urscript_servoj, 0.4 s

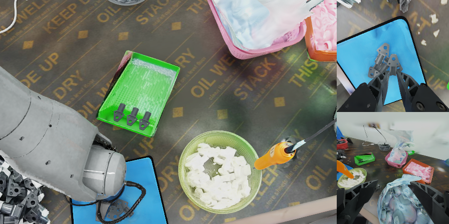R joints -146 -45 171 -101 33 26 79, 257 -508 298, 71 40 -58, 51 -86 3, 79. L joints 153 87 -113 -127 95 -24 -7, 211 97 26, 0 0 -100, 96 -26 0, 15. Camera 92 -20 824, 37 -3 -93, -9 -100 0
servoj([-2.5555, -0.7798, 2.9822, -1.7598, 0.5829, 0.4505, 1.3848]) # right
rq_move(0) # right
servoj([2.6689, 1.5134, -1.9647, -2.2185, 1.6501, -0.4191, -0.1194]) # left
rq_move(207) # left

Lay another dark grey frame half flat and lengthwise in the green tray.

servoj([2.5653, 1.4908, -1.9933, -2.2623, 1.6375, -0.4296, -0.0516]) # left
rq_move(233) # left
